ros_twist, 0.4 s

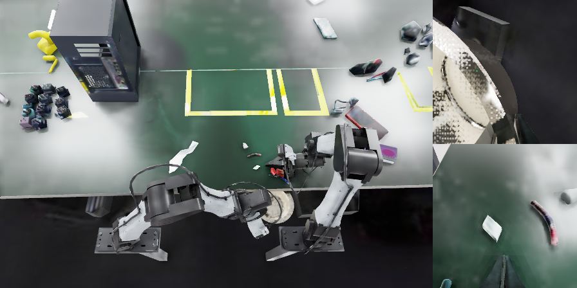R 269 -192 12, 4 92 -38, 100 -5 0, 0. L 114 -149 -55, 15 -50 -85, -31 79 -53, 13. Camera -124 27 939, 46 -2 -89, -1 -100 1

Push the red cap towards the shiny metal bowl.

right_twist: {linear: {x: -0.036, y: 0.012, z: 0.000}, angular: {x: 0.00, y: 0.01, z: 0.01}}
right_gripper: {position: 0.000}
left_twist: {linear: {x: 0.000, y: 0.000, z: 0.000}, angular: {x: 0.00, y: 0.00, z: 0.00}}
left_gripper: {position: 0.000}
